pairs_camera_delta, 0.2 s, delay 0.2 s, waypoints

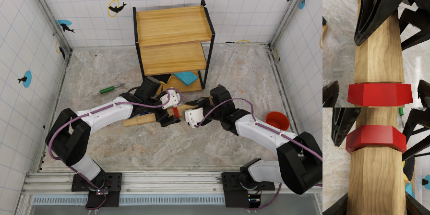R 117 9 940, -66 -8 75, -19 -94 -27, 53. L 58 17 932, 75 20 63, 20 84 -51, 90. Camera 951, -4 -49 -87

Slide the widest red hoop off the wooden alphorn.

R: position x=-1 y=+0 z=-1 rotation rx=+0.4 ry=+0.3 rz=-0.1 grip=-12 | L: position x=+1 y=+4 z=+6 rotation rx=-0.7 ry=-0.4 rz=+0.1 grip=-17
